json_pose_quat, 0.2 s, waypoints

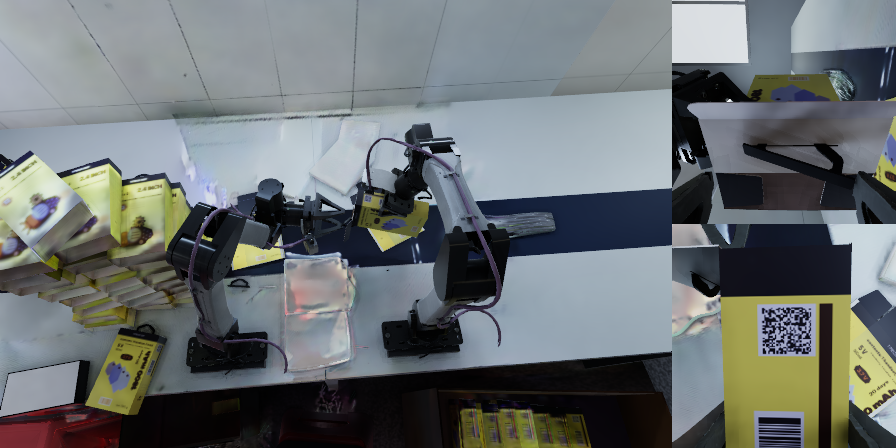R 294 -172 201, 8 41 -91, 97 -26 -3, 44. L 279 -56 174, -15 -99 -5, -1 5 -100, 72. Camera -145 -22 968, 46 -3 -89, -8 -100 -1
{"right": {"position": [0.294, -0.172, 0.201], "rotation": [0.142, -0.777, -0.591, -0.163], "gripper": 0.044}, "left": {"position": [0.279, -0.056, 0.174], "rotation": [0.056, -0.049, -0.723, 0.687], "gripper": 0.072}}

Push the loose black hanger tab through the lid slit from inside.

{"right": {"position": [0.294, -0.170, 0.201], "rotation": [0.146, -0.775, -0.592, -0.165], "gripper": 0.033}, "left": {"position": [0.280, -0.056, 0.172], "rotation": [0.055, -0.040, -0.724, 0.686]}}
